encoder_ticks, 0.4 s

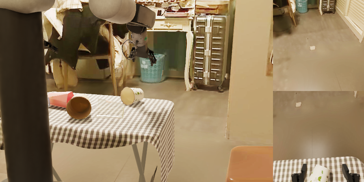R joints 6 4 0 -72 13 35 0, 534 -213 175, 69 9 -72, -5 -98 -17, 70. L joints -11 11 10 -63 -9 17 -5, 578 230 193, 81 -11 -57, -15 -99 -2, 70. Camera -850 -538 456, 93 24 -28, 25 -97 0
2120,2093,2043,1224,2201,2442,2044,70,1918,2169,2167,1334,1943,2239,1992,70

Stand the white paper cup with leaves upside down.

2133,2032,2120,1233,2343,2558,1921,70,1918,2169,2167,1334,1943,2239,1992,70
